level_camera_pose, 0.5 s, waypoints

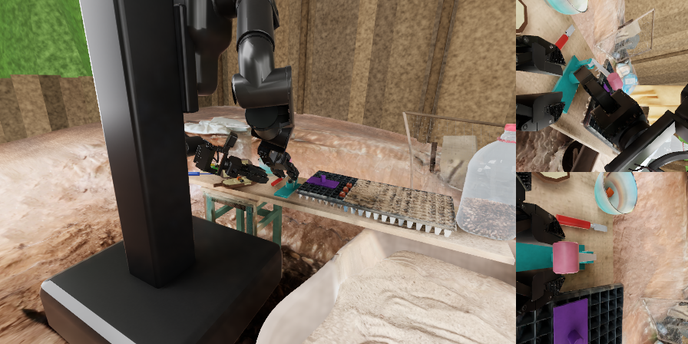R 123 382 1057, 37 70 61, 85 1 -52, 31. L 28 373 1035, 91 37 17, 13 12 -98, 26. Camera 447, 0 32 95, 100 0 0
R531595514537570561585501448031 L507593509591537517513512402026

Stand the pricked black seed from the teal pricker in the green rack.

R533599518537570562586500449026 L498584518598515511504539408030
